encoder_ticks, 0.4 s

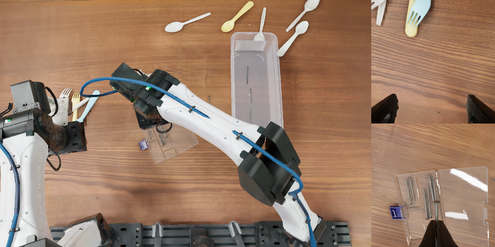R joints 53 127 112 -68 7 36, 303 100 119, 18 4 -98, 27 -96 1, 1. L joints 16 75 57 -63 1 8, 228 315 146, 15 2 -99, 16 -99 0, 60. Camera 33 31 901, 30 0 -95, -2 -100 -1
2649,3489,3325,1280,2129,2455,1,2227,2896,2694,1327,2060,2142,60

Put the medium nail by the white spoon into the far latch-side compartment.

2700,3539,3254,1438,2147,2434,0,2227,2896,2694,1327,2060,2142,60
